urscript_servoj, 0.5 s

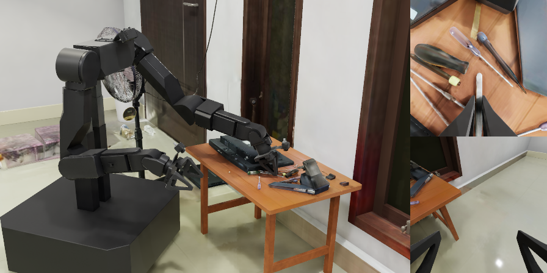R joints 3 4 -2 -105 -5 1 31, 449 -228 104, 94 1 -34, 0 -100 -1, 99. L joints 48 1 -23 36 17 8 -54, 654 112 23, 47 -4 -88, -12 -99 -2, 8. Camera 985 -1606 805, -32 88 -34, 94 34 0
servoj([0.0578, 0.0690, -0.0342, -1.8325, -0.0842, 0.0160, 0.5494]) # right
rq_move(3) # right
servoj([0.8404, 0.0244, -0.4070, 0.6293, 0.2885, 0.1395, -0.9487]) # left
rq_move(233) # left

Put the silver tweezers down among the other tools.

servoj([0.8568, 0.0346, -0.4525, 0.5953, 0.3521, 0.1548, -0.9313]) # left
rq_move(255) # left
